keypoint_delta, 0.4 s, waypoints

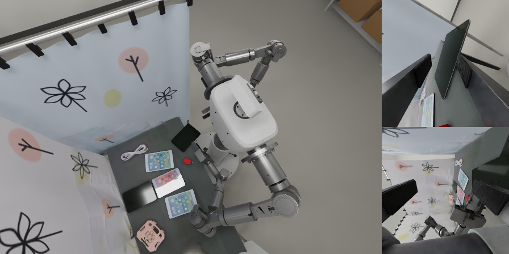R 90 1086 481, -86 12 -49, 11 99 5, 94. L 30 1257 322, -50 29 82, 45 89 -4, 44. Camera 1302, 0 94 34, 100 0 0

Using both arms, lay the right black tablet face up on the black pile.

R500500500499496500501505501 L522573502454448502508425499
